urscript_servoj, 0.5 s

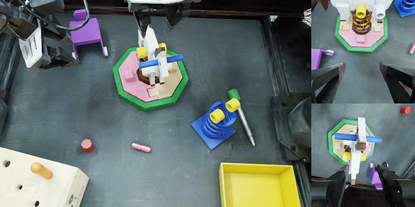R joints -20 13 -21 4 87 49, 126 -28 259, 0 18 -98, -38 91 16, 50. L joints 18 -30 43 1 37 -2, 101 158 207, 20 -62 -76, -95 -31 1, 50. Camera -261 -11 699, 44 -4 -90, 1 -100 5
servoj([-0.3404, 0.2257, -0.3670, 0.0716, 1.5242, 0.8596]) # right
rq_move(38) # right
servoj([0.3061, -0.5256, 0.7478, 0.0201, 0.6392, -0.0316]) # left
rq_move(41) # left

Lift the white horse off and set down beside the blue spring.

servoj([-0.3640, 0.3542, -0.4679, 0.0193, 1.6085, 0.9278]) # right
rq_move(37) # right
rq_move(39) # left
